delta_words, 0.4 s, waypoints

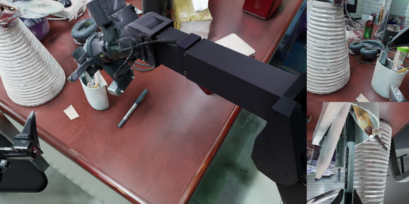R -165 435 423, -68 64 37, -49 -1 -87, 9. L -279 444 271, 10 3 99, 99 -11 -10, 88. Camera 597, 0 82 57, 100 0 0

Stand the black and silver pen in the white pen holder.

R left 1 down 13 away 1 tipright 1 close 9 L right 0
